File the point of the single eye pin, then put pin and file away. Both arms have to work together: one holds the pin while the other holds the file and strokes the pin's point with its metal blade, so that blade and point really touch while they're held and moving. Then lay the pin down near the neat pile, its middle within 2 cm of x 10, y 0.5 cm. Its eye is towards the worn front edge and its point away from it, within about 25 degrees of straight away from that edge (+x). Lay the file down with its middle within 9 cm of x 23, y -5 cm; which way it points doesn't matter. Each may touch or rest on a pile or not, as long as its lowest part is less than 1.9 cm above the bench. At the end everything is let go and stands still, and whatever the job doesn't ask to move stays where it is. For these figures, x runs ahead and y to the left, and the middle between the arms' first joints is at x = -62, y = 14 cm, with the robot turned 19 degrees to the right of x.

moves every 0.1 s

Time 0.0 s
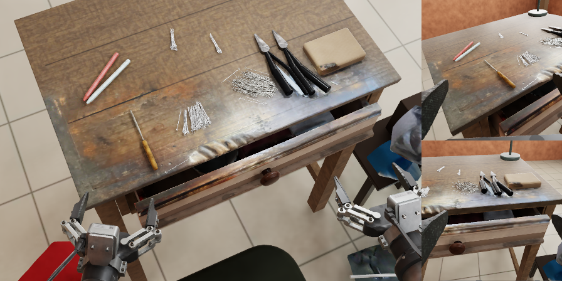C562 R561707347477527593597499524101e637719213 L463708338508528596600501491100e413718190

R487502502498499499460 L500502499496505503460
R474505503496499499460 L500505499492511505460
R464504505495498499460e490506538 L495502501492511506460e461457513
R461504505495498499460e492502543 L494502502493509506460e461453514
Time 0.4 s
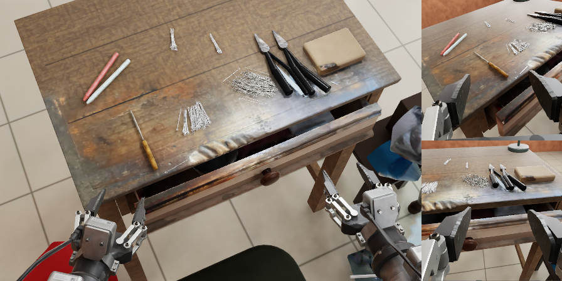C562 R551710348476534591597499525054e633721222 L464710337519538590597504478054e404709193

R468502505496498498468 L496502501494508505460
R466504504496497499480 L498503500494508504464
R465505506495498499493e491495541 L497503500494508504479e478462511
R463505506495498498500e494488548 L496502501494508505491e477457513
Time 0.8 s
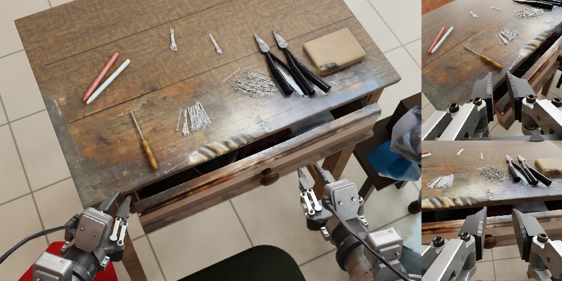C562 R537712349475541588596499528029e627722237 L464712337528547584594506465013e395695197

R463503506496497497500 L496504501493508506500
R462504506495497498500 L498504500493509505500
R462505506495498498500e482489542 L498503501494508504500e487464513
R464504507496498498500 L496504501493508504500e487460514
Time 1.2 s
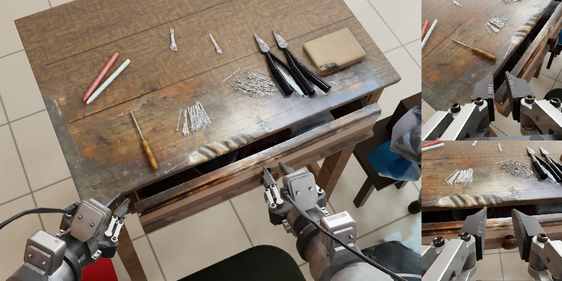C562 R523714351473548584595499531028e620718253 L464714336535557574588508453012e390681202

R463505506495498498500 L497504501493509505500
R464506506494498498500e476488536 L495503502494508505500
R464504507495498498500e476486535 L495503501494508505500
R464504507496498498500 L495504501493508505500
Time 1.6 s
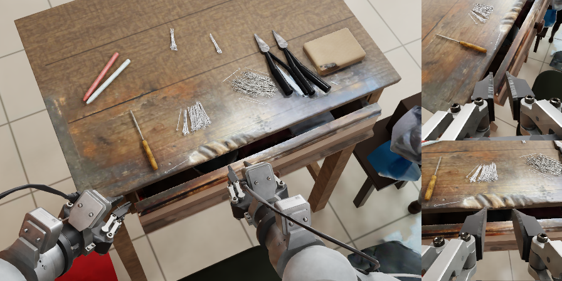C562 R508717352472555579594499534028e610715266 L464715335541566563580507441012e387668208

R463505506495498498500 L495503502494508505500
R464506506495498498500e473485529 L495502501494508505500
R465505507495499498500e475480530 L496503501493508505500
R468505507495499497500 L496503502494508505500
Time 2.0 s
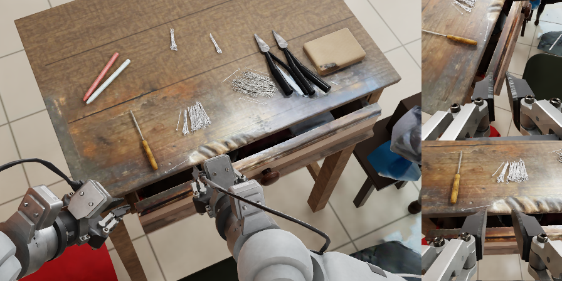C562 R493719353472561574593500536028e598710276 L464717334544574551572505431012e386657215

R467504507496498498500 L495503502494508505500
R472505506496499498500e480479521 L496503501493508504500
R476505505496499498500e487475522 L496502502495507504500
R485501506 L496501503497504503500
